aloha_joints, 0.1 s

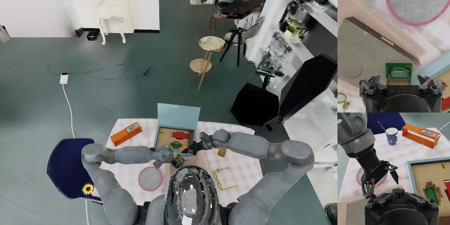R joints 49 44 -105 110 81 -15 -27, 414 -30 202, 6 69 -73, 98 -17 -8, 0. L joints -9 -46 67 -120 62 -46 49, 388 11 101, 23 -28 -93, 76 65 -1, 89. Camera -114 61 1258, 63 0 -78, 2 -100 1
[-0.150, -0.807, 1.169, -2.095, 1.076, -0.805, 0.854, 0.88, 0.856, 0.759, -1.839, 1.919, 1.413, -0.253, -0.475, 0.00]

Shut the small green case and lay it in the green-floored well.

[-0.194, -0.824, 1.216, -2.093, 1.071, -0.782, 0.850, 0.88, 0.743, 0.794, -1.849, 1.708, 1.273, -0.004, -0.722, 0.00]
